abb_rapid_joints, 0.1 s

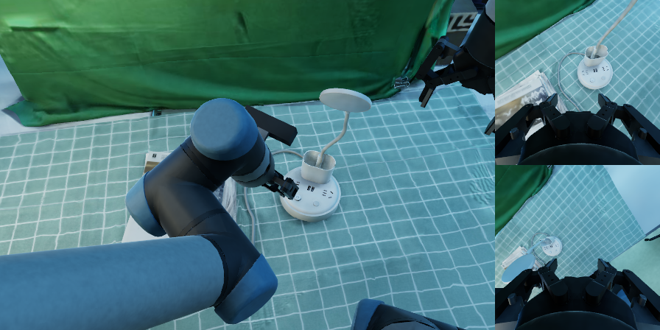R joints -205 -117 112 -85 -90 17, 329 -304 343, 1 0 -100, -66 -75 0, 85. L joints -241 -87 132 -157 -82 -20, 385 -39 132, 31 -26 -91, -64 -77 0, 85. Camera -12 38 734, 59 -7 -81, -11 -99 0
T_ROB_R: MoveAbsJ [-204.7,-117.0,111.5,-85.1,-89.9,16.8], vmax, fine, tool0;
T_ROB_R: g_MoveTo 84.9;
T_ROB_L: MoveAbsJ [-240.7,-87.3,132.1,-157.3,-81.6,-19.6], vmax, fine, tool0;
T_ROB_L: g_MoveTo 85.0;

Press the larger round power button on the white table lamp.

T_ROB_L: MoveAbsJ [-241.9,-82.9,131.4,-162.3,-80.5,-20.4], vmax, fine, tool0;
